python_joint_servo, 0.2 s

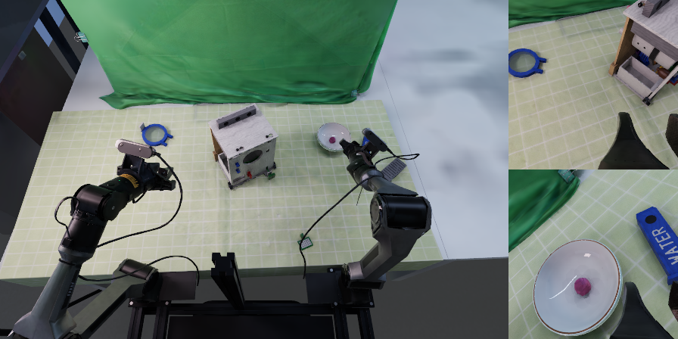R joints -4 98 -44 48 -21 -13, 425 -362 92, 75 -25 -61, -54 -76 -35, 29. L joints -19 46 -56 1 55 -1, 226 222 288, 69 -25 -68, -31 -95 4, 32. Camera -136 -10 934, 49 0 -87, 1 -100 0
right.servo_j([-0.076, 1.708, -0.768, 0.837, -0.374, -0.235])
right.gripper.move(0.029)
left.servo_j([-0.337, 0.801, -0.984, 0.010, 0.968, -0.015])
left.gripper.move(0.032)

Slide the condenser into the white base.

right.servo_j([-0.018, 1.684, -0.654, 0.973, -0.568, -0.330])
right.gripper.move(0.028)
